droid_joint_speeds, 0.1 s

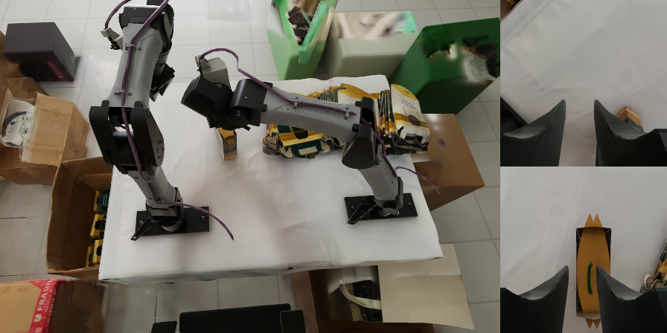R joints 72 127 127 -57 39 44, 246 162 189, 73 21 -65, 28 -96 1, 28. L joints -6 95 97 -84 -25 -54, 303 325 210, 17 41 -90, 78 -61 -13, 28. Camera -225 132 872, 41 -6 -91, -8 -100 3

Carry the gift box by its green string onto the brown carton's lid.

[0.00, 0.00, -0.01, 0.00, 0.00, 0.00, 0.69, 0.00, 0.00, 0.00, 0.00, 0.00, 0.00, 0.68]
